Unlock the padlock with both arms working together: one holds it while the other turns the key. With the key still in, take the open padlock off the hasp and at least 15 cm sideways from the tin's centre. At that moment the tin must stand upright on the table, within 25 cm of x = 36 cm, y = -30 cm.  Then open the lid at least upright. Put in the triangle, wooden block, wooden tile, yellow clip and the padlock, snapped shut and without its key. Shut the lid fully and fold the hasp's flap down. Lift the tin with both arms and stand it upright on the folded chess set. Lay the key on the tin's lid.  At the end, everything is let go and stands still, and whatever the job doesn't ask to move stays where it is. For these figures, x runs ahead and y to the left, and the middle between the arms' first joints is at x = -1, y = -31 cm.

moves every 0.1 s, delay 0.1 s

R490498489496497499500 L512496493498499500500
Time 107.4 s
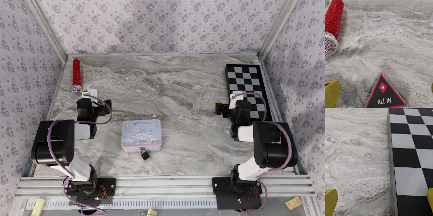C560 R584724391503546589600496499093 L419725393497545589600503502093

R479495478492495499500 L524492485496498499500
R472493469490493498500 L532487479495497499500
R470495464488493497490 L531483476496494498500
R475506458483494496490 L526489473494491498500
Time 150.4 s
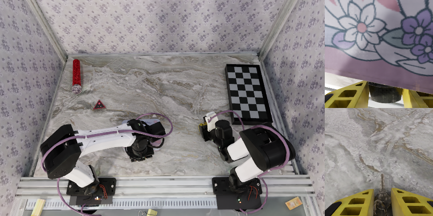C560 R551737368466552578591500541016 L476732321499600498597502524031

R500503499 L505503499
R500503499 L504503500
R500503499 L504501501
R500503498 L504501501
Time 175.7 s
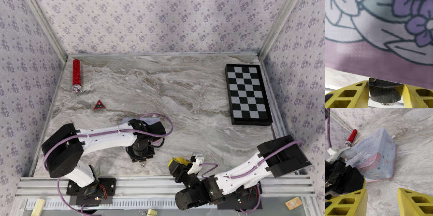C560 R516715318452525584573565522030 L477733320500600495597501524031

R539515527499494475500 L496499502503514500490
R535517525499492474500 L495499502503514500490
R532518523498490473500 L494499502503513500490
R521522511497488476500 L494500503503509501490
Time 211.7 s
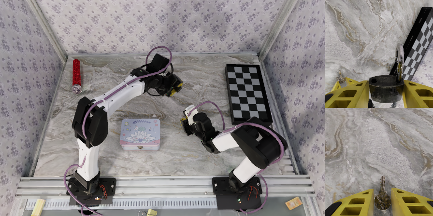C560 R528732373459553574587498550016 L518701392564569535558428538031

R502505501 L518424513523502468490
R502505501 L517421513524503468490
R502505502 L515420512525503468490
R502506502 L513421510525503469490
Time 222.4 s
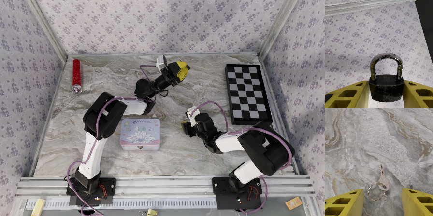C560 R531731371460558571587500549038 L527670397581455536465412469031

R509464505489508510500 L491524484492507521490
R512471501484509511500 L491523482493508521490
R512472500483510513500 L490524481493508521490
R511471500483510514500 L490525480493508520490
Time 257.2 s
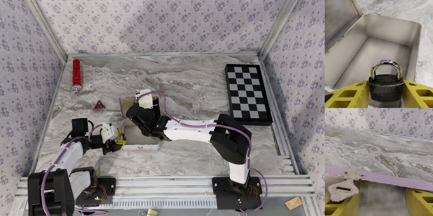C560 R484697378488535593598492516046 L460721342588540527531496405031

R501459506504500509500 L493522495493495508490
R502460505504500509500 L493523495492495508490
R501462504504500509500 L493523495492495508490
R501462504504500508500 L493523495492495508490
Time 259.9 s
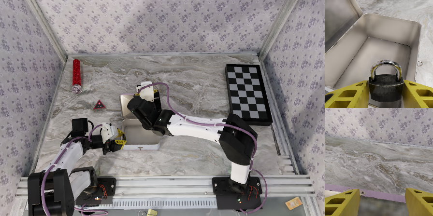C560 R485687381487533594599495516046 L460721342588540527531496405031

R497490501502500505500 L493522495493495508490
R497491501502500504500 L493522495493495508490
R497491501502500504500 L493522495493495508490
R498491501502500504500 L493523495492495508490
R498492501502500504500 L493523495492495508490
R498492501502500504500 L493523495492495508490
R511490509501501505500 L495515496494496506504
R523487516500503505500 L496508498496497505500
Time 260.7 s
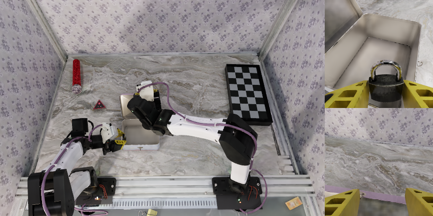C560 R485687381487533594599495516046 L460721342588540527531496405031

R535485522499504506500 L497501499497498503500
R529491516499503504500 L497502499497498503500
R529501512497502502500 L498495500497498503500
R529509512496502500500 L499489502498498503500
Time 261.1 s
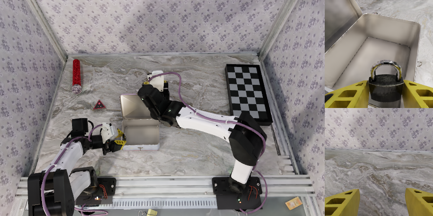C560 R495679388490531595599502510046 L460721341588540526531495405031

R536511515494502499500 L500482503499498502500
R530509511495502499500 L500483505
R530509509495502500500 L501482507500496502500
R531512507495501500500 L503483507498495503500
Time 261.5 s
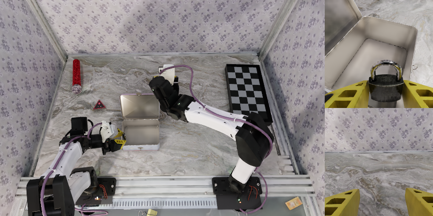C560 R505678394494533594600505505046 L461718341587541526532491406031

R537516509494502499500 L504480508498493504500
R531515508495502499500 L501482510499493504500
R529515506495502499500 L501485511498491505500
R530516504494501500500 L503488511495489506500
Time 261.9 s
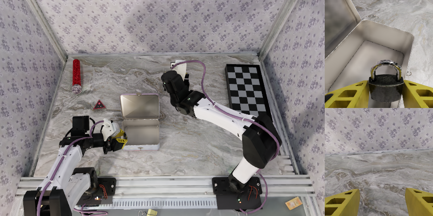C560 R516679399498535594600506500046 L463715340586544526535487407031

R538518506494502500500 L505487512495488506500
R532516504495502500500 L502487514498488505500
R530515502495501500500 L500488517497486505500
R530517501494500500500 L501488518497485506500
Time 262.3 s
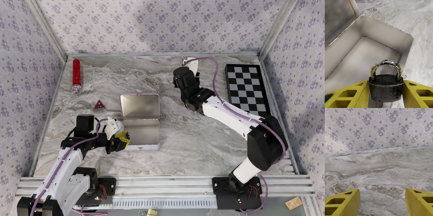C560 R528680402502538592600508495046 L465715339582551526541479411031

R538519502494502500500 L504485519497484507500
R530516501495501500500 L502484519501486505500
R528516498495501500500 L501485520501485505500
R530517497494500501500 L502486520500484505500
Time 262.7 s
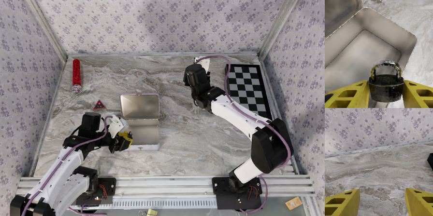C560 R539682404505541591599509490046 L467715340576559527550473417031

R539519497494502501500 L505484520499484506500
R530516497495501500500 L503484521501485504500
R527517495495501500500 L501485522501484504500
R528518493494500501500 L502487521499483505500
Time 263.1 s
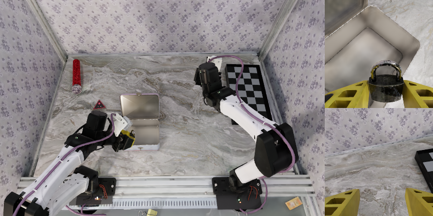C560 R552683405509544589598511485046 L469715340570565529558471424031

R538520493493502501500 L505485520498483505500
R530517493494502501500 L504483521501485503500
R527516491494501501500 L503485521501484504500
R528519489494500501500 L504485520501484504500
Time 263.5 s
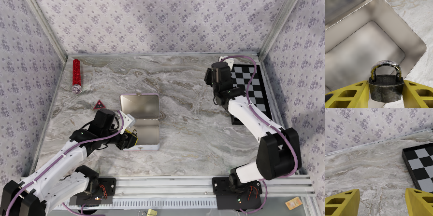C560 R564685405513547587597512480046 L470716341563573528567468433031

R537521487493502502500 L507484521500483504500
R528518490494501501500 L504483521502485503500
R524517488494500501500 L504484521502485503500
R525519486494500502500 L505484520501484503500
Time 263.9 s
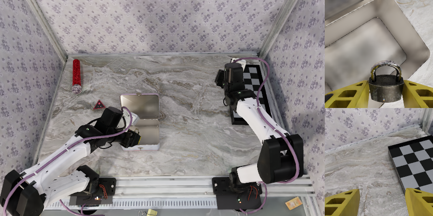C560 R575687403516550585596513474046 L472716341555579528575468442031

R535521483493502502500 L508484520499484504500
R525518486494501502500 L506485519501486503500
R522518485494500502500 L505485519501485503500
R523519482494500502500 L505487518501484503500
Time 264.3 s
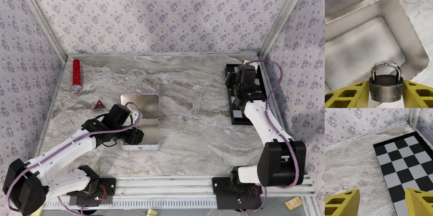C560 R587689399520553582594514469046 L474716342548584526582467452031

R532521478493502503500 L508486518499484504500
R523518482494501502500 L506486518502486503500
R519518481494500502500 L506487518501486503500
R520520479494500503500 L506488517500485504500
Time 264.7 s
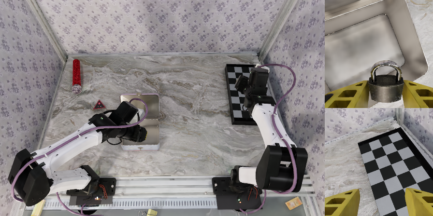C560 R597690395523556580592514463046 L476716343542588523587468462031

R529522474493502503500 L509489518499485505500
R521519479494501503500 L506489517501487503500
R517519479494500503500 L505490516501487504500
R517521476493499504500 L505492515500486504500
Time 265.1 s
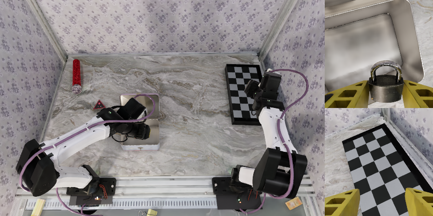C560 R608692389526559576590515458046 L479716343535592520592470474031

R525522470493502504500 L509492516499485505500
R516520476494500503500 L506492515501488504500
R512520476494499504500 L504493515502489504500
R513521473494499504500 L503493514502490504500
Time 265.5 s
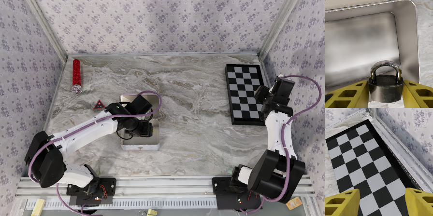C560 R617694381529562573587515453046 L481716344529594516595473486031

R520522466493502505500 L505494514501490504500
R511520474494500504500 L504494514503492503500
R508520474494500505505 L502494513504493503500
R508521471494500505505 L502493513505494503500
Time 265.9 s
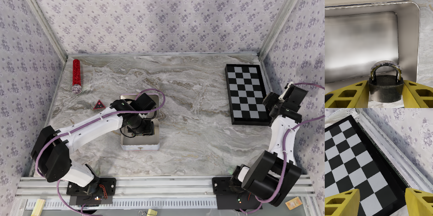C560 R625696373532565569584515447047 L482717345525596513597475493031

R514523463493502506500 L503493513505494503500
R507520472494500505500 L502493514506495502500
R504521472494499505500 L501493513507496502500
R503522469494499506500 L500492513507497502500
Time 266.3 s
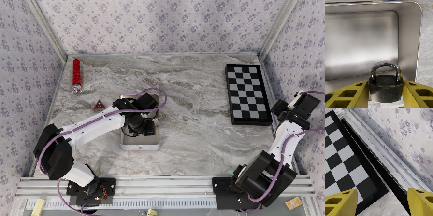C560 R633698363535569564580514442051 L483717344524596511597476497031

R508523461494502506500 L500492514507497501500
R502520471495500506500 L501492514507498501500
R498521472495499506500 L501492514508498501500
R498522468494500507500 L501492514508498501500
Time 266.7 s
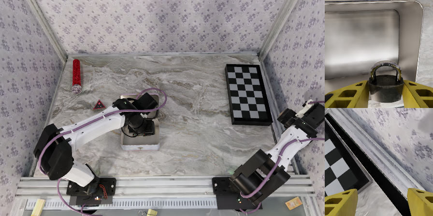C560 R638700353537572559576513436051 L483717344524597511597477498031

R501523460494502507500 L501492514508498501500
R497521471495500507500 L501492514508498501500
R492521472495499507500 L501492514507498501500
R491522469496499508500 L501493513507498501500
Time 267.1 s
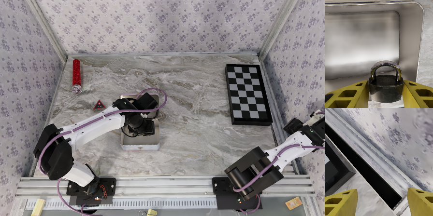C560 R642703341539575553571511431051 L482717345523597512597477498031

R494523459495502508500 L501495509505498501500
R491521471496500507500 L499497507504499501500
R487521474496499508500 L500497506503499501500
R486521471497500508500 L500497506503499501500
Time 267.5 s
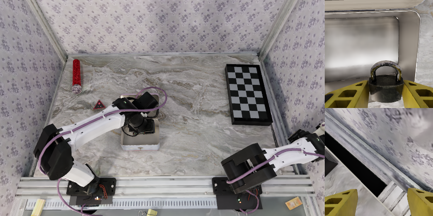C560 R645705329541579546566509426051 L482716346522596515597478498031

R488522461496502509500 L500497506503499501500
R487520473497500508500 L500498506503499501500
R484521476498499508500 L500498506503499501500
R483521473498500508500 L500498505503499501500
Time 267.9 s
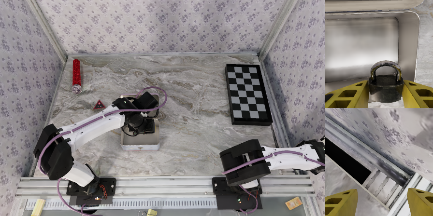C560 R645708317542582540561507421051 L482716346522596515597478498031

R484523464497503509500 L500498505
R484520476498501508500 L500498505
R483521478499500508500 L500498505
R482523474498501509500 L500498505
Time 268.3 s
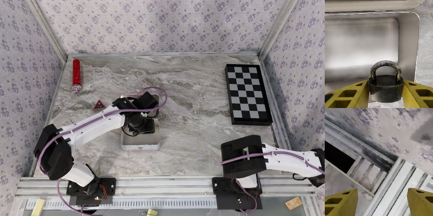C560 R645710305542584533555505417051 L482716346522596515598478498031

R482525465498504510500 L500498505
R483523478499501510500 L501498504
R481525479499501511500 L501499502
R480525476498502511500
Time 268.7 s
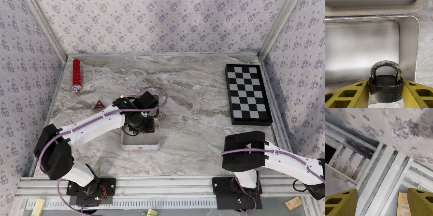C560 R644712294543586526549502413051 L482715347521596517598479498031

R479526470498505511500
R480525477498503510500
R480524483499502510500
R480524488500501510500
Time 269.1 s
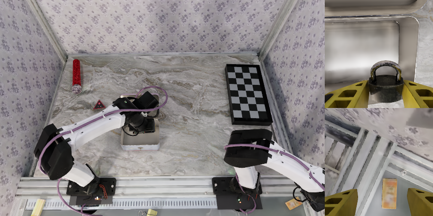C560 R642715283542589519543499410051 L482715347521596517598479498031

R481523489500502510500
R482523493501501509500
R483521496501501509500
R484520499502500509500
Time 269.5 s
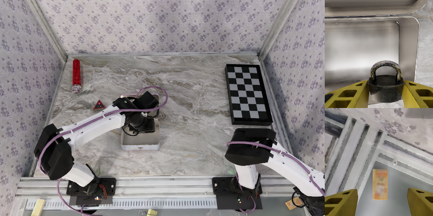C560 R640717278541590514540497408051 L482715347521596517598479498031

R485519500502500509500
R485519499503501508500
R485519498503501508500
R485519499503501508500
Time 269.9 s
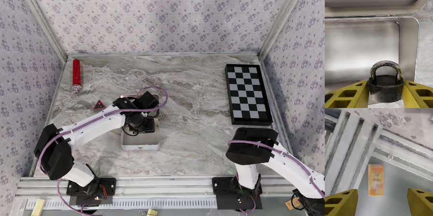C560 R639718275540591512538496408051 L482715347521596517598479498031

R486519503503500508500
R487518506503500508500
R488518507504500507500
R488517507504500507500
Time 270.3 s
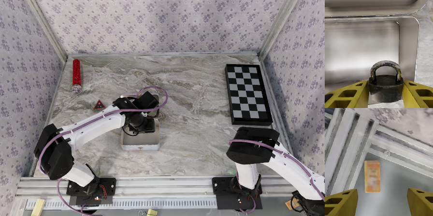C560 R638718274539591511537495407051 L482715347521596517598479498031

R488517507504500507500
R489516507504500507500
R489516507504500507500
R489516507504500507500
R489516507504499506500
R489516507504499506500
R491513506504500506500
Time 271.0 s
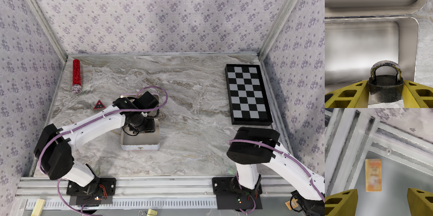C560 R637720274538592511537496407051 L482715347521596518598479498031

R493510505503500505500
R493510505503500504500
R493509504503500504500
R494509505503500504500
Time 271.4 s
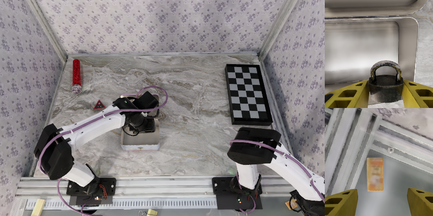C560 R637721274537592512537497407051 L482715347521596518598479498031

R493509505503500504500
R494509505503500504500
R494509505503500504500
R494509504503500504500
R494509505503500504500
R494508505503500504500
R494508505503500504500
R494508504502500504500
R494508504502500503500
R494508504502500503500
R497519506501499507500 L501514501
R499531508500499510500 L503527502500499500500
R501539509499499512500 L502540501
R503540507498500511500 L500548498498498501500
R505533503497502508500 L499545499
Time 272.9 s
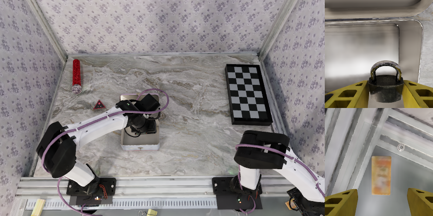C560 R636728276527595513540501409051 L484722348521596518598479499031

R505530500497503505500 L501540501
R503527500498503503500 L501535501
R502525501498502502500 L500533500
R501519501 L498523498
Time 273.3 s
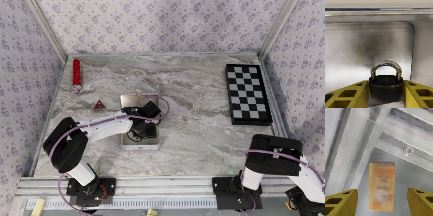C560 R638736277522597510540501408051 L484734348521596517598479500031

R501513502 L498514498
R500509502 L497508497500500500514
R498508503 L496507496500500501508
R496509504501501503500 L494508494
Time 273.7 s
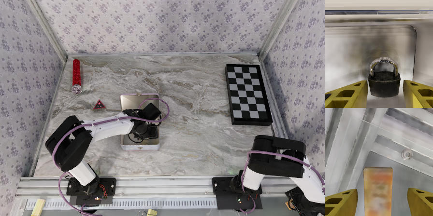C560 R639738276523597509540499408051 L485736350523596519597477500038

R496509504501501503500 L493509493
R496509504501501503500 L492509493498500502500
R496508504501501503500 L492509493498500502500
R496508504501501503500 L492509493498500502500
R496508504501501503500 L491509493497500502500
R496508504501501503500 L491509492497500502500
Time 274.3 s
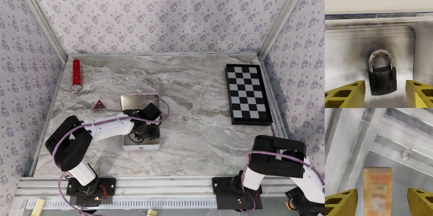C560 R639738276523597508539499408051 L485736350523595520597477499040

R496508504502501503500 L492492493498500502500
R496507504 L493476494
R497505502 L493468495
R498503502500500500494 L492455499
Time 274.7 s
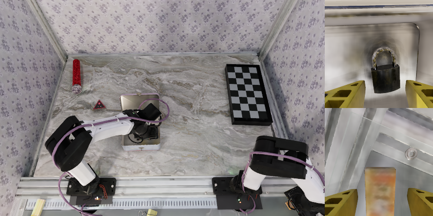C560 R638739276521597509539500408051 L485735349522596519598478499040

R498503502500500500494 L489451499
R498503502501500500488 L486458497498501503500
R499502502500500500488 L477462499498502504500
R499502502500500500488 L469464503498503505500
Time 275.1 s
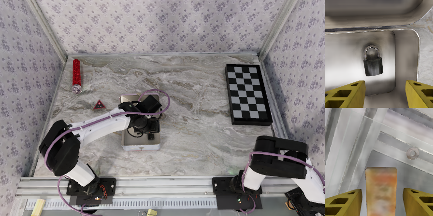C560 R638739277521597509539500408039 L486722351524595521597475499040

R499502502500500500488 L467466505499504505500
R498502501501500500488 L465465507500506504504
R498502501501501500488 L463467507500507505500
R498502501501501500494 L461468509500508504500
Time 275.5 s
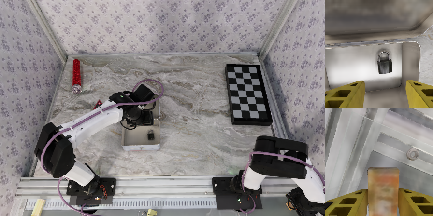C560 R638739277521597509539500408029 L479712356521595522598478498041

R498502501500500501494 L461469509500509504510
R498502501500500500494 L461471509501510504510
R498502501500500500504 L462472508501511503506
R498494501 L462474508501511503511
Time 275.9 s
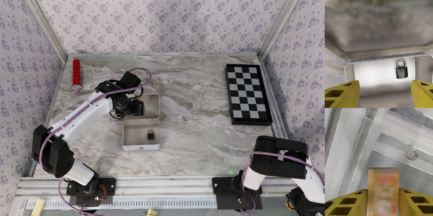C560 R638739277521597509539500408029 L467704363518595525598483495052

R498487501 L463474509501512503510
R498480501 L465475508500512502505
R499476500 L466477509500512502510
R500475500 L466482510499512502510
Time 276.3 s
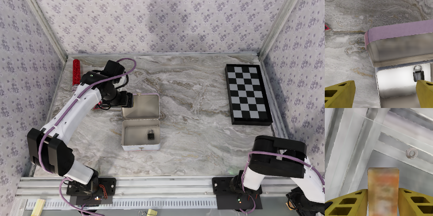C560 R638738277522597509539500408029 L455697370515595528599488490063

R498478501 L468487510498512502506
R496482502 L468495511498512502509
R496484502 L467498512498513501509
R497486502 L473500510498512500505
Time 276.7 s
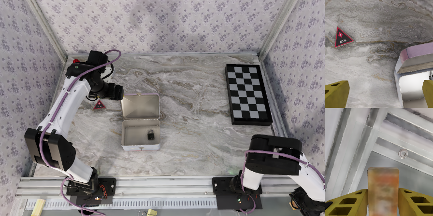C560 R639733276522597509539499408029 L443692377512595530598492484077

R498487501 L475509510499511500500
R498489501 L478518510500512500500
R499490501 L481521510500510499500
R499490501 L483532511500509499500
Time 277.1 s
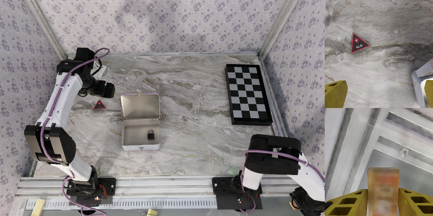C560 R638732277521597509539500408029 L433694381511595530597496478079

R499490500 L486539511500509498500
R499490500 L487541511501509498500
R499490500 L486542513502508497500
R500490500 L487540515503507497500
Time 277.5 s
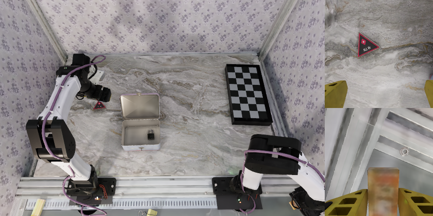C560 R638733277521597509539500408029 L427705384510595528596497474079

R500490500 L489537514503507497500
R500491500 L493530511503506497500
R499494501 L495525509503506497500
R499494501 L496521507503505497500
